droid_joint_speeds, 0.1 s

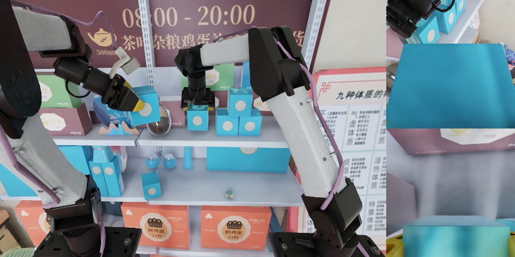R joints 37 127 116 -52 19 32, 462 23 385, 54 -1 -84, 0 -100 1, 69. L joints 15 71 67 -70 52 70, 255 183 490, 36 -72 -59, -89 -45 0, 70. Camera -246 0 670, 88 6 -47, 5 -100 -2

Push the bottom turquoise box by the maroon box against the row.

[0.00, 0.00, 0.00, 0.00, 0.00, 0.00, 0.69, 0.00, 0.00, 0.00, 0.00, 0.00, 0.00, 0.68]
